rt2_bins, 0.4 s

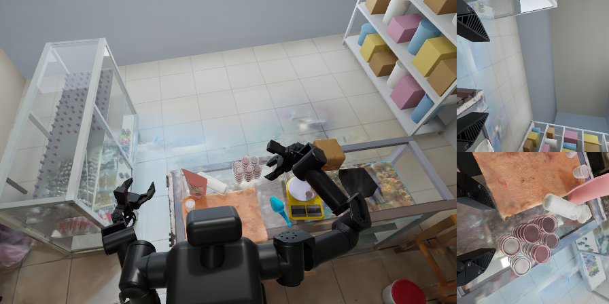R 477 -261 141, 14 47 -87, 95 -30 -1, 64. L 480 337 138, 93 -26 -27, -27 -96 0, 103. Camera -176 -46 1328, 55 -2 -84, -6 -100 -1

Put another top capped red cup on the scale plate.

0 153 182 128 129 127 100 113 128 128 128 128 128 128 0
